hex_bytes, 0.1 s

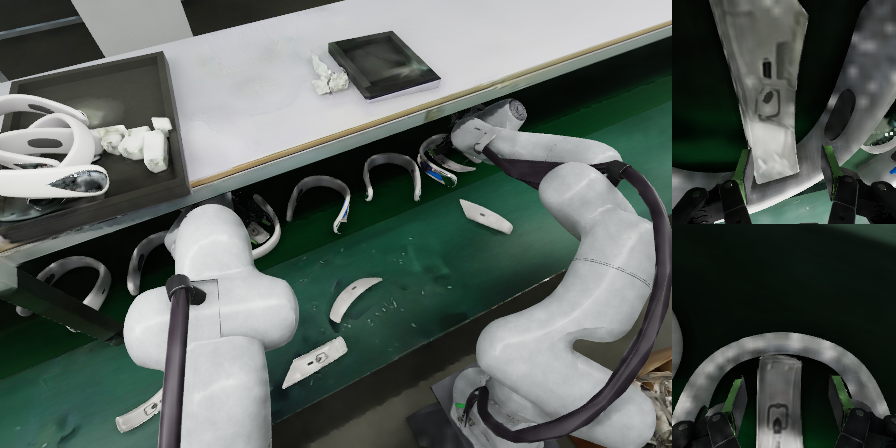R 377 916 914, -37 82 43, 70 -5 72, 76. L -239 925 549, 44 88 14, 57 -40 71, 64. Camera 952, 0 85 53, 100 0 0

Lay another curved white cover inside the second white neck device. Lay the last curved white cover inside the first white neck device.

7FE80A7B27D183C7E21F77ED81D7C476D81083341B
